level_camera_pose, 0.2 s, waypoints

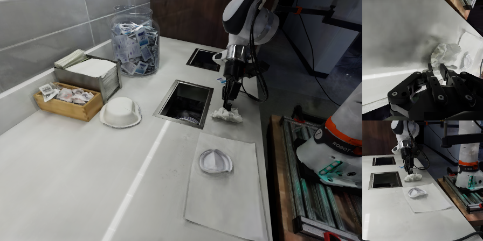R 212 382 521, -10 77 -63, 0 -63 -77, 24. Camera 416, 7 66 74, 99 -10 0
R553596380490577437500437423024

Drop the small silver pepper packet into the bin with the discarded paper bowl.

R553596380489577437500437423000
